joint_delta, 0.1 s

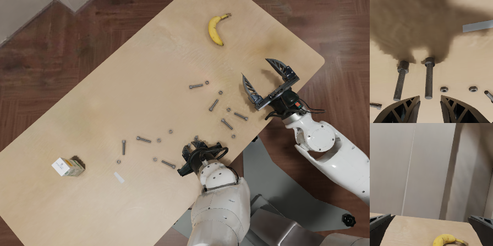R joints -105 -86 90 -105 -7 -5 -8, 504 -234 182, 99 -9 11, -10 -98 16, 79. L joints -16 -84 64 -101 25 25 -27, 494 52 62, 64 -11 -76, 16 99 -2, 20. Camera 409 138 892, 17 -15 -97, -69 -73 -1

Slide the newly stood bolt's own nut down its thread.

L484561428491398508487501
